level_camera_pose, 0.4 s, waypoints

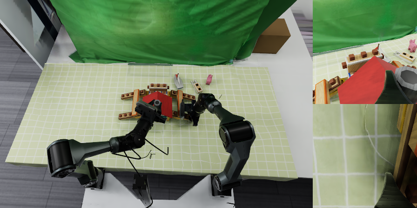R 184 957 403, -16 99 0, 3 0 100, 31. L 1 758 389, 40 27 88, 91 0 -41, 32. Camera 977, 0 89 46, 100 0 0
R546739351484599500503500600031 L500690347540527588591500459032

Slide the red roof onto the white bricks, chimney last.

R546739351484599501503500600000 L500689351539524589591501459000
